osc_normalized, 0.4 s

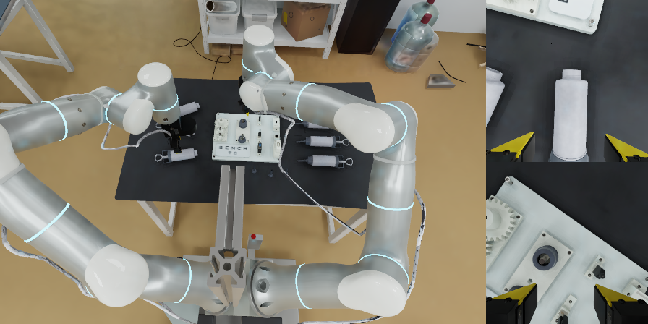R 679 -15 119, -1 0 -100, 57 -82 -1, 48. L 504 282 95, 0 0 -100, -98 -21 0, 60. Camera -95 20 1034, 49 0 -87, 4 -100 3

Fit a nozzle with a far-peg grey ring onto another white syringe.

[-0.006, 0.101, -0.029, 0.000, 0.004, -0.071, -0.14, -0.004, -0.002, 0.000, 0.000, 0.000, 0.000, -0.43]
